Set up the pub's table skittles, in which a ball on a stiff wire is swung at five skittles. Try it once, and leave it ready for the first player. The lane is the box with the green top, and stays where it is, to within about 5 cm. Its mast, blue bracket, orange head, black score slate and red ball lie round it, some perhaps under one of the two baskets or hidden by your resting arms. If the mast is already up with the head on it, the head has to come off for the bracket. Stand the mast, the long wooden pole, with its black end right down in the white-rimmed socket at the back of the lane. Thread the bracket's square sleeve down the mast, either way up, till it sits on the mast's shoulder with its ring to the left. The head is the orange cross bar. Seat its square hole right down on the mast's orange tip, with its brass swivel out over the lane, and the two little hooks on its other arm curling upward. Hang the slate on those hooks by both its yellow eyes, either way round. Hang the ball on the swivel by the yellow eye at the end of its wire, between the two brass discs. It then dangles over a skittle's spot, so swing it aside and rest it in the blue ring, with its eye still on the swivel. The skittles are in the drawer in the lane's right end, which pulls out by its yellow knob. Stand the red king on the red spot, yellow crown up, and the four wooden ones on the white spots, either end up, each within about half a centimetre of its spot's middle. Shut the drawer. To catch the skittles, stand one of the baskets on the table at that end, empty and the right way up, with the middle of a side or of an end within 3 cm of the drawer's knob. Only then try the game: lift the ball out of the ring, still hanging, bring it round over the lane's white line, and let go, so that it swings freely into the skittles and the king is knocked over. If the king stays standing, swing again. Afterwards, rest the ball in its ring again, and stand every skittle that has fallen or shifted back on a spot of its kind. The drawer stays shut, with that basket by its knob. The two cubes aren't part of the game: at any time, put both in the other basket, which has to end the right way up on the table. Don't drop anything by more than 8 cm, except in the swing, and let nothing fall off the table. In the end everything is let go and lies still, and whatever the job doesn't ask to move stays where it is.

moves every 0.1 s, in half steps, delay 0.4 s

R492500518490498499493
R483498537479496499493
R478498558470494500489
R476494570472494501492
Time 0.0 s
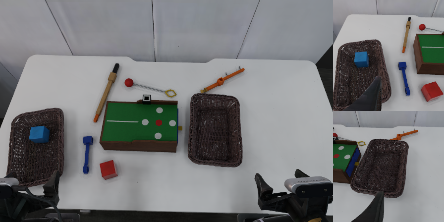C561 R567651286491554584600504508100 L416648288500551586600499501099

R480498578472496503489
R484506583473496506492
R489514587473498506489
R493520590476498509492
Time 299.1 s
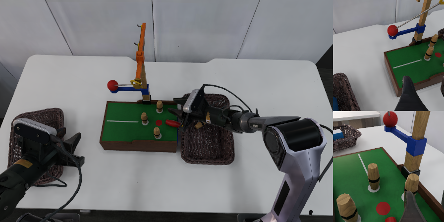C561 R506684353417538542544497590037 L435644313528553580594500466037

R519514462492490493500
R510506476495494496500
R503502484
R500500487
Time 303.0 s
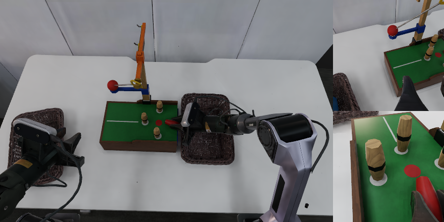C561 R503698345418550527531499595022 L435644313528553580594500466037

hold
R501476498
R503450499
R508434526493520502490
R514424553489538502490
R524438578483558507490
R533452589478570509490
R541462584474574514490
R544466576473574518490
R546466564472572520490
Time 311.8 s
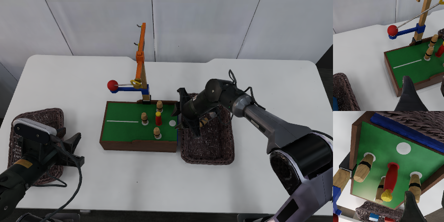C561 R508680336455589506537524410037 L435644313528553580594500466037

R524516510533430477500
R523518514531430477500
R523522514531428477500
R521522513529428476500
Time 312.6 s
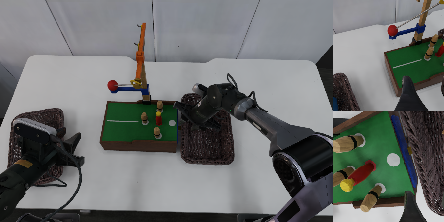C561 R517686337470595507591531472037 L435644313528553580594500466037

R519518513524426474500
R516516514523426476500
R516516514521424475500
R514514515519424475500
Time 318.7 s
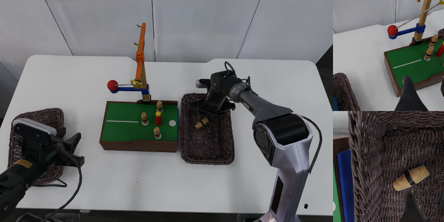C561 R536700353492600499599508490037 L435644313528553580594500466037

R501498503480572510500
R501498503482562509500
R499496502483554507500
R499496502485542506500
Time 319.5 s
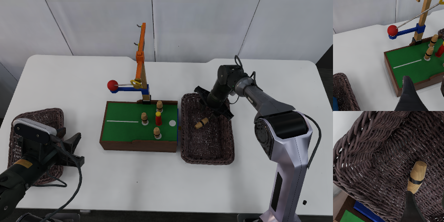C561 R536699354482598493565507425037 L435644313528553580594500466037

R501500498495506503500
R501500498495504503500
R496518494493504502500
R490536492492502504500
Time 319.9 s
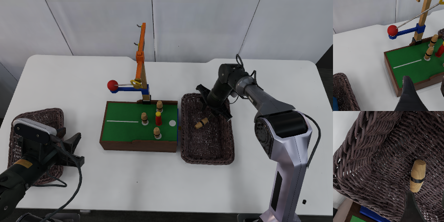C561 R536699354481598492560505420037 L435644313528553580594500466037

R488550492493500502500
R488554492493500502500
R491550490
R492534493
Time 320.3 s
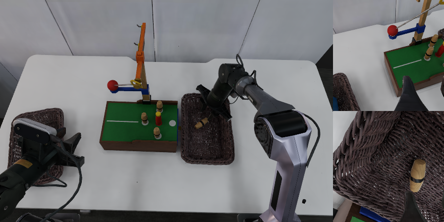C561 R536701353480597489558503419037 L435644313528553580594500466037

R492528493
R492524493
R490526492
R490524492497496501500
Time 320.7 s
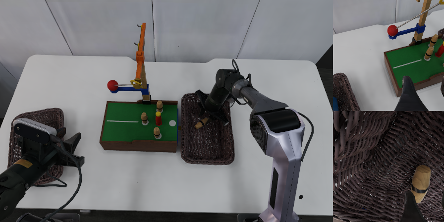C561 R535708353479597487557501418037 L435644313528553580594500466037

R490522492
R490522492
R491522495
R491518495
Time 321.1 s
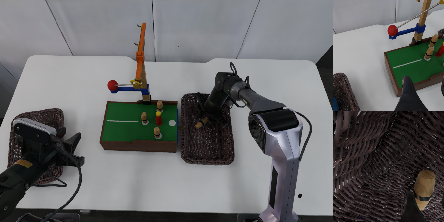C561 R535711352479597487557501418037 L435644313528553580594500466037

R493514496
R494510494
R494508494
R494506494
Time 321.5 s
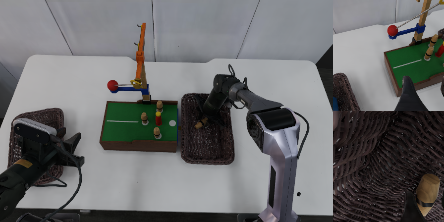C561 R534714352479597486557501418037 L435644313528553580594500466037

R494506494500498500462
R495504496500498500462
R497504497500498500477
R498502499500500500479
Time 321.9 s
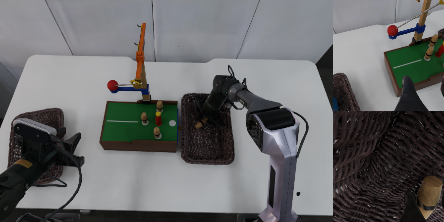C561 R534714352479597486557501418037 L435644313528553580594500466037

R498502499500500500479
R499502497500500500479
hold
hold
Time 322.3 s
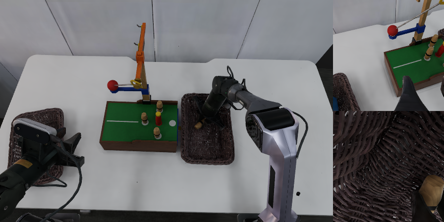C561 R533714351479597486558501418021 L435644313528553580594500466037

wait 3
R501476498
R501450498
R517440518518492496490
R533434541537484491490
R547446560558474486490
R555460574567466483490
R551462574570462481490
R547456573570460481490
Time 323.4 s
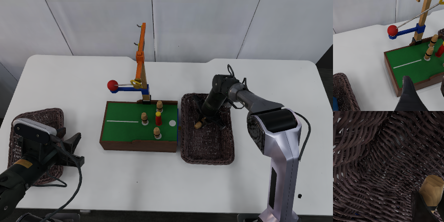C561 R534709351480597490561504421021 L435644313528553580594500466037

R539444566570458481490
R530434561570454480490
R518424553570452480490
R509418547570452481490
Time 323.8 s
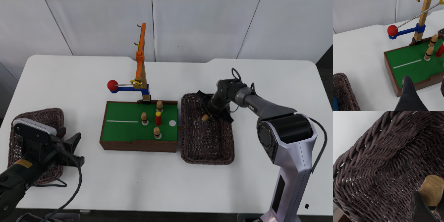C561 R540706359487597520576522439021 L435644313528553580594500466037

R498414537569452483490
R488410528567450483490
R476418521565448484490
R464426519563446483490
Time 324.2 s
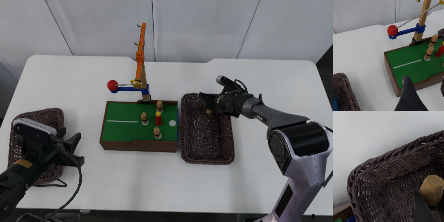C561 R542698365487586548591530471021 L435644313528553580594500466037

R449444519560442485490
R440456520556438485490
R427472509553434488490
R417490495545432492490
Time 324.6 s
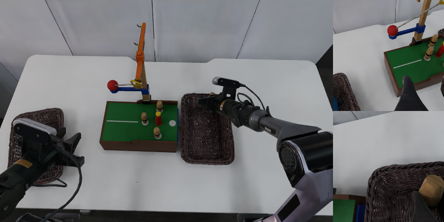C561 R538690366475569568596526508021 L435644313528553580594500466037

R412498474541430497490
R408500460539430503490
R416496448533434507490
R423494440530438510490
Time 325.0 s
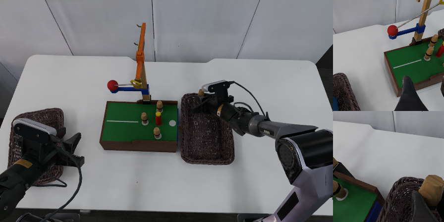C561 R528687367456554572589515543021 L435644313528553580594500466037

R440490440525446513490
R452490443521454513490
R467488453514464513490
R477488463513472513490
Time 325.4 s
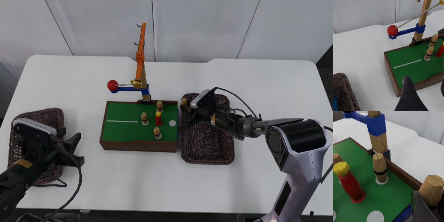C561 R511690357427540556562505578021 L435644313528553580594500466037

R489488482510484508490
R499488496507492504490
R504488506506498502490
R506490508
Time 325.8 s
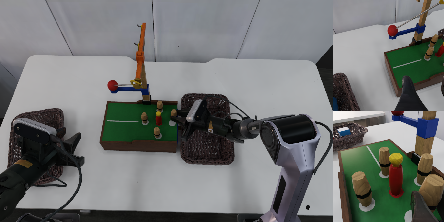C561 R503690348414531540543503590021 L435644313528553580594500466037

R506488508
R506488508
R506490508
R504490508
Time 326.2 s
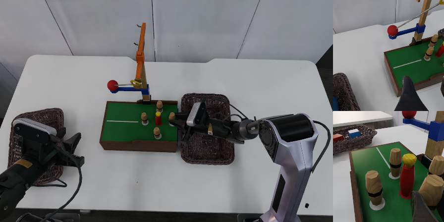C561 R502689346412530538540503592021 L435644313528553580594500466037

R500492506
R498494506
R499494504
R499496502
hold
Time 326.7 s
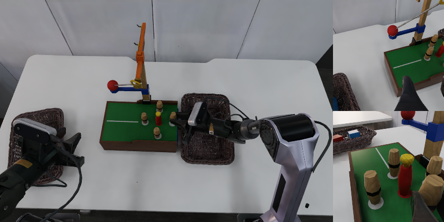C561 R503689347412529538540502592021 L435644313528553580594500466037

hold
R499506502501498498490
R499514502
R501518503499498497490
R502526501497498497490
R502528501496498494490
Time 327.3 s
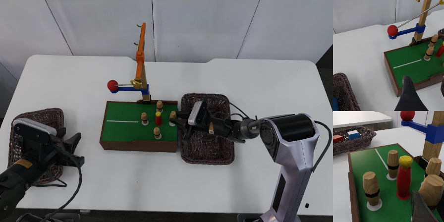C561 R503689347412528538540501592021 L435644313528553580594500466037

R502526501497498495490
R503522499
R503522499
R503520499
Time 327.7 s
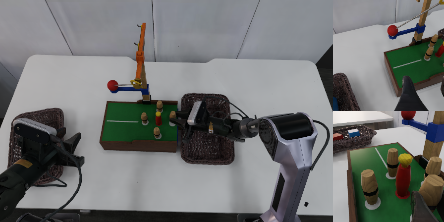C561 R503690348412529537538500592021 L435644313528553580594500466037

R502518501
R504516501
R504514501
R503512499
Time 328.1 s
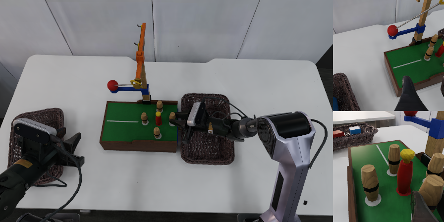C561 R502692347411530536537500593021 L435644313528553580594500466037

R503512499
R503512499496502499517
R503510499496502499517
R502506501496500499514
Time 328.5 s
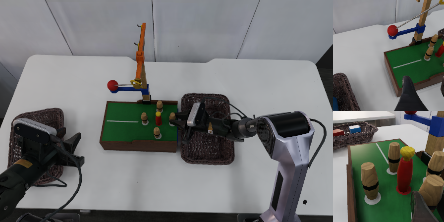C561 R502692348412530536537500593021 L435644313528553580594500466037

R502506501
R502504501
hold
hold
hold
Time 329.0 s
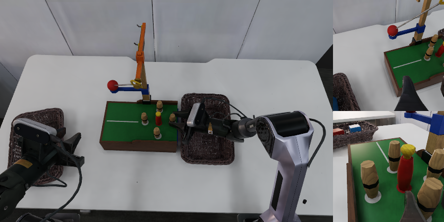C561 R503693348412531536537500593037 L435644313528553580594500466037

hold
hold
hold
R515482492
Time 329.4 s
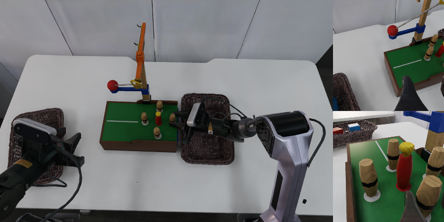C561 R503694348412531536538501593037 L435644313528553580594500466037

R532464486
R546438484504506495500
R551422486506510489500
R540408499512524477500
R528400510517534470500
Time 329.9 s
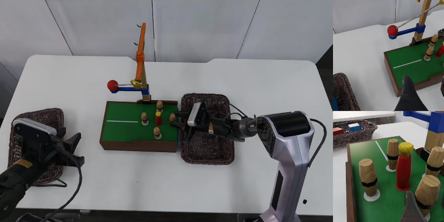C561 R504693348412531535538501593037 L435644313528553580594500466037

R529392508517544470500
R532388498515550475500
R548390478508554484500
R557394462503554491500
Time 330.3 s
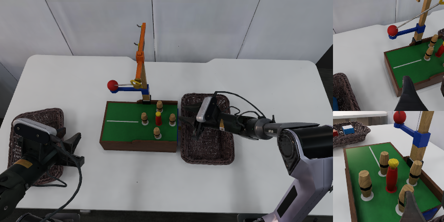C561 R512677348420538547546488588037 L435644313528553580594500466037

R569406439496552501500
R573418423492548506500
R578440406485544512500
R580456394480540516500
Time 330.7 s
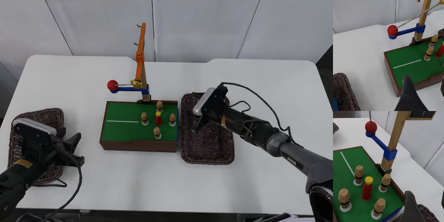C561 R519656347442541570566473570037 L435644313528553580594500466037

R575480390475532519500
R565500389471524518500
R550518403472516514500
R544528416473512512500
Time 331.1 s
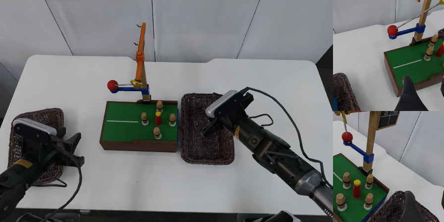C561 R531642333461541582584479550037 L435644313528553580594500466037

R531528433478506509500
R521526444482504509500
R510518463490500505500
R503514480493498502500
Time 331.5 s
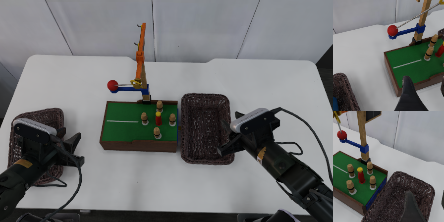C561 R541641318467549581591493542037 L435644313528553580594500466037

R499508491
R497506495
R499506496
R499504496
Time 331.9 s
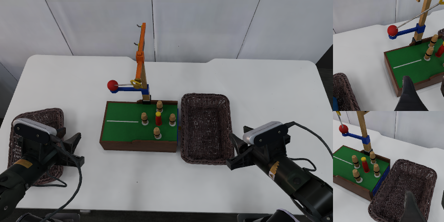C561 R544642311466552578592500540037 L435644313528553580594500466037

R499504497
R499504497
hold
hold
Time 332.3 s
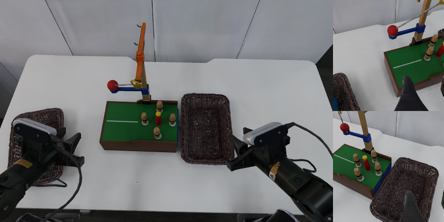C561 R544643310465553577591501540037 L435644313528553580594500466037

hold
hold
hold
hold
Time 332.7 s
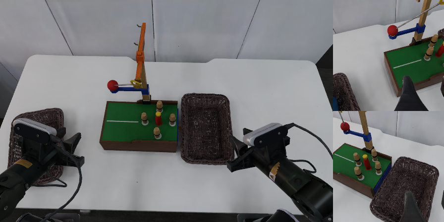C561 R544643310465553577591501541037 L435644313528553580594500466037

hold
hold
hold
hold
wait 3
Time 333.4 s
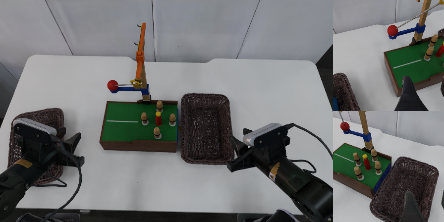C561 R544643310465553577591501541037 L435644313528553580594500466037

hold
hold
hold
hold
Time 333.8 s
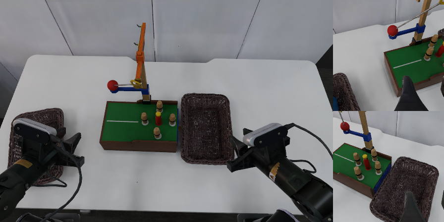C561 R544643310465553577591501541037 L435644313528553580594500466037

done
